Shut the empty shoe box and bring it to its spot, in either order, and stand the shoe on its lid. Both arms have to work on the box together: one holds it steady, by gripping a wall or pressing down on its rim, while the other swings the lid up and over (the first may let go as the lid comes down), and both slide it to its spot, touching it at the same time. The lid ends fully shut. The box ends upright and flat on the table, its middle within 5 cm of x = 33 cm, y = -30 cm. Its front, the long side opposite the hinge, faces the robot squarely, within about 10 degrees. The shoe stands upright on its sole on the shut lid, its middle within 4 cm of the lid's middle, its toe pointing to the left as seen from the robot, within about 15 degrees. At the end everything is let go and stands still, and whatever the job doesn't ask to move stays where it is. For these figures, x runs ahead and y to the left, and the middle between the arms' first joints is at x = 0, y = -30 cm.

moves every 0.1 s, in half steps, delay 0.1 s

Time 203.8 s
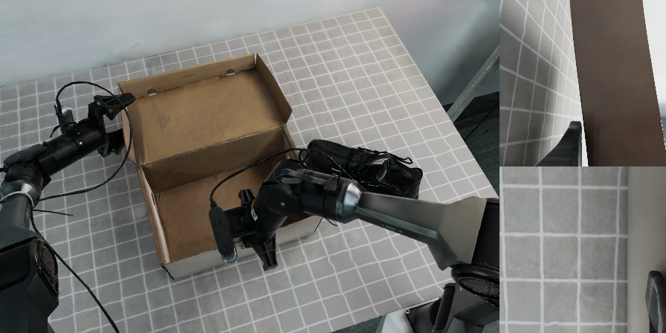C563 R499680304475597494470498595003 L440667371566524571521403513083

L509410484538514536488
L515404469542516537492
L521408454543518537492
L522416444542518537495
L524428436540516536500
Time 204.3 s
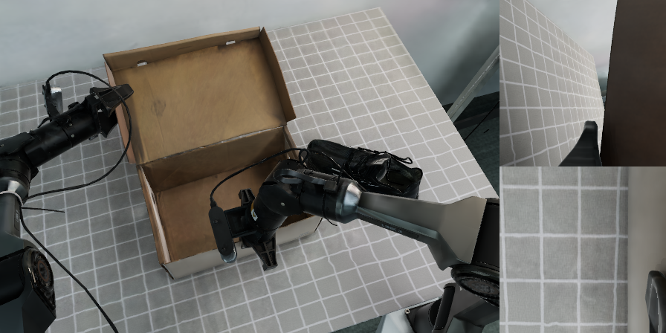C563 R499680304475597494470498595003 L442652367567521571543411486068

L526434430540514536500
L530442423540514536500
L533448420540514534500
L534456418538514534500
L534464416538512536500
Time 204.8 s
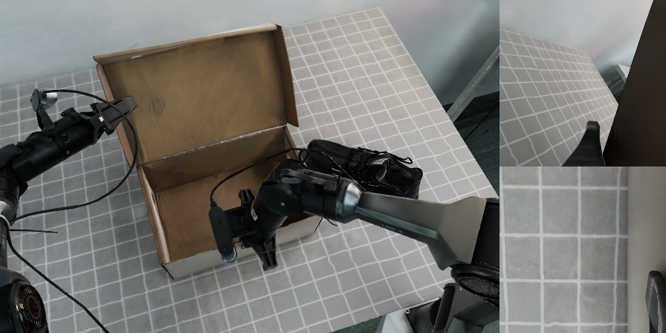C563 R499680304475597494470498595003 L447642354567520571561431461068

L535476412532510532500
L534484408527508530500
L532490418520506524500
L513500418515500521510
L497510416510492517510
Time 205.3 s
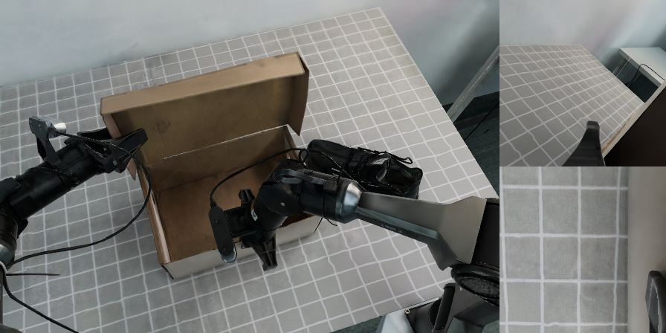C563 R499680304475597494470498595003 L453639337567521572570451448071

L489512437507492512506
L489514449504492509500
L490514456502492509500
R500498500500498500533 L493508467500494506500
R500494500500498500533 L495504482501496504500
